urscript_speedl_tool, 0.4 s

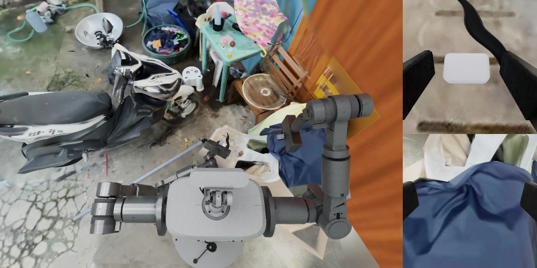R 434 1050 492, -1 100 -1, 1 1 100, 94. L 143 1368 646, 35 73 59, 86 0 -52, 60. Camera 1843, -1 88 47, 100 1 0

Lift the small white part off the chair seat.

speedl(in_tool([0.000, 0.000, 0.000, 0.00, 0.00, 0.00]), a=5) # right
rq_move(0) # right
speedl(in_tool([0.008, 0.001, -0.004, 0.02, 0.00, -0.01]), a=5) # left
rq_move(255) # left
